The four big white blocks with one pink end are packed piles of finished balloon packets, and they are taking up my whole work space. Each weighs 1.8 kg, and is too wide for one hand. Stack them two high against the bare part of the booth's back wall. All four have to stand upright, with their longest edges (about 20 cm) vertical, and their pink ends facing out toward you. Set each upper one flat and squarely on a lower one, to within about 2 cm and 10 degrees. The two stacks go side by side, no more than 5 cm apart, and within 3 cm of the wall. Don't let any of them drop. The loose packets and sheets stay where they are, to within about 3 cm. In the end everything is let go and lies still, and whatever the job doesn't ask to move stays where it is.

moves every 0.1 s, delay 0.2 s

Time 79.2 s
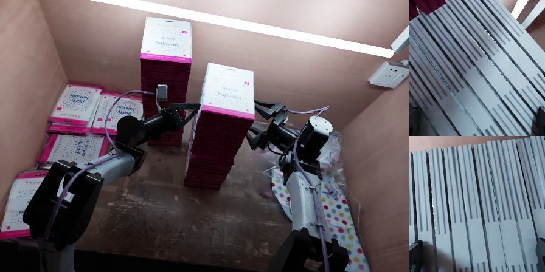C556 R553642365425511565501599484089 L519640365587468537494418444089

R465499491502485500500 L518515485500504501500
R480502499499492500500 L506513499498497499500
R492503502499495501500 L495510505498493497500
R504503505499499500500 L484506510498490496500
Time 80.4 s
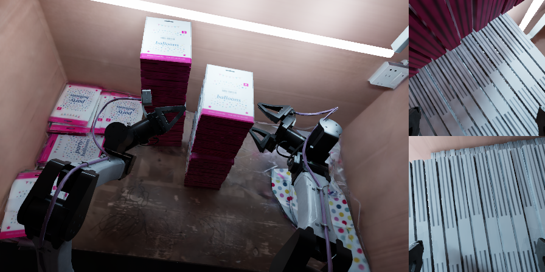C556 R558642363423511563502599486089 L509646367584468545498417445089

R504503506 L498491497502499497500
R503502504 L499493498501499497500
R502500502 L499496500
L499499501
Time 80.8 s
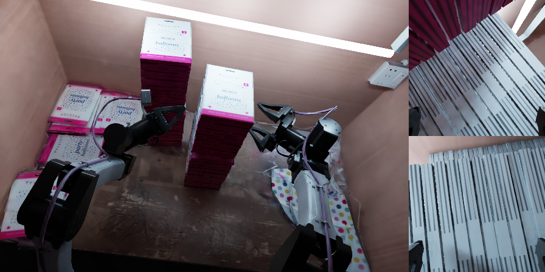C556 R558643365423512563503599485089 L509644366583466544496418443089

L499501502
L499502502
L500502502
L500502501
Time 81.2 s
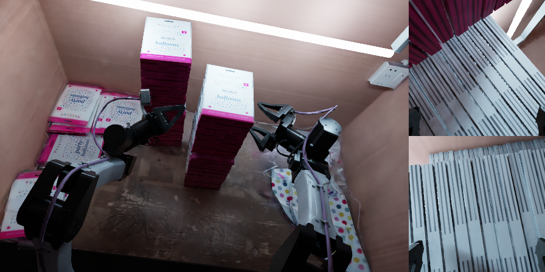C556 R558643365423512563503599485089 L509643366582464544496418442089

L500502501
L500502501
L500502501
L500502501
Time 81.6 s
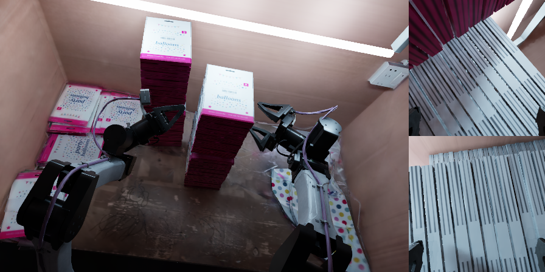C556 R559643365424512563503599485089 L509643366582464545496418442089

L500502501
L500502501
L500502501
L500502501
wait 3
R505505501501503498460 L500485493510496502460
R511510503502506495460 L499469486521493503460
R516525503501510493460 L498454475532489504460
R521539502499512492460 L498443467539486504460
